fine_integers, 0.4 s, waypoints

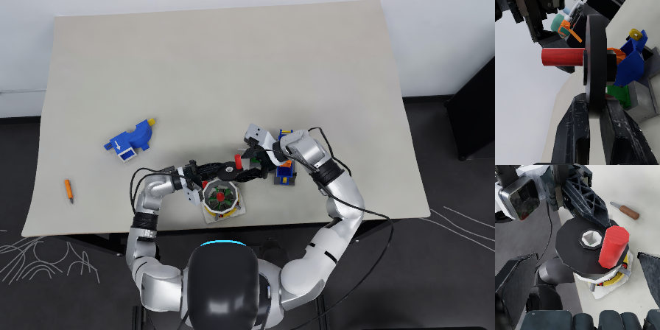R 292 -20 194, -12 81 -58, 86 -21 -47, 81. L 303 31 157, 29 -95 -8, -50 -8 -86, 8. Camera -10 -36 1051, 34 0 -94, -1 -100 -1
29158,-1981,19411,-18970,-11608,-4535,8053,30345,3086,15711,8857,-20144,20166,790

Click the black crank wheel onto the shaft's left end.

29909,-8461,20944,-20337,-11101,-5266,8166,30347,3095,15726,8857,-20138,20171,0
